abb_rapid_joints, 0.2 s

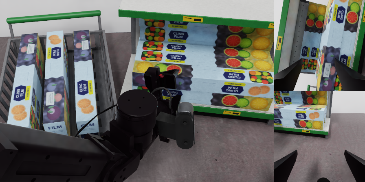R joints -3 5 0 -9 -2 0, 240 -314 111, 97 -4 -26, -4 -100 -1, 92. L joints -49 118 67 47 -14 78, 418 -100 166, 82 -56 -8, -19 -13 -97, 63. Camera -48 18 617, 71 -6 -70, -8 -100 0
T_ROB_R: MoveAbsJ [-3.3,5.3,0.4,-8.9,-1.5,0.2], vmax, fine, tool0;
T_ROB_R: g_MoveTo 91.6;
T_ROB_L: MoveAbsJ [-48.8,117.8,67.0,46.6,-14.2,78.0], vmax, fine, tool0;
T_ROB_L: g_MoveTo 63.1;

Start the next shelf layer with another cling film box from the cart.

T_ROB_L: MoveAbsJ [-47.9,114.7,65.5,42.0,-19.5,67.6], vmax, fine, tool0;
T_ROB_L: g_MoveTo 64.1;
